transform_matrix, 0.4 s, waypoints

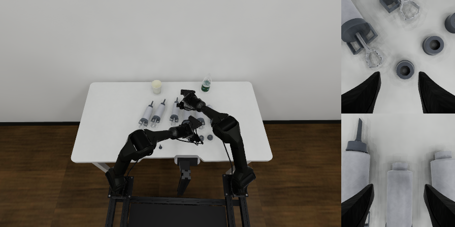R 450 -70 76, 32 -4 -95, -9 -100 1, 62. L 272 -78 66, 29 -21 -93, -63 -77 -3, 49. Camera -164 45 1079, 50 -1 -87, -1 -100 0
right matrix: 0.945 -0.089 0.315 0.450 -0.080 -0.996 -0.040 -0.070 0.318 0.012 -0.948 0.076; gripper: 0.062
left matrix: 0.716 -0.633 0.295 0.272 -0.599 -0.774 -0.206 -0.078 0.358 -0.029 -0.933 0.066; gripper: 0.049

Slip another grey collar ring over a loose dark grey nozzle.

right gripper: 0.063
left matrix: 0.713 -0.632 0.303 0.272 -0.585 -0.775 -0.240 -0.085 0.387 -0.006 -0.922 0.070; gripper: 0.047
